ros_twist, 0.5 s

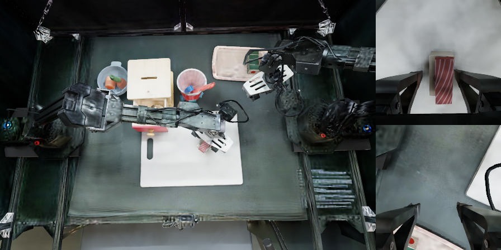R 94 -259 102, -15 -7 -99, -42 91 0, 50. L -46 -77 22, -1 0 -100, -64 -77 1, 50. Camera -185 -16 793, 25 1 -97, -2 -100 -1

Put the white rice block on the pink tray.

right_twist: {linear: {x: 0.000, y: 0.000, z: 0.000}, angular: {x: 0.00, y: 0.00, z: 0.00}}
right_gripper: {position: 0.051}
left_twist: {linear: {x: -0.004, y: 0.001, z: 0.105}, angular: {x: -0.06, y: -0.10, z: 0.00}}
left_gripper: {position: 0.050}
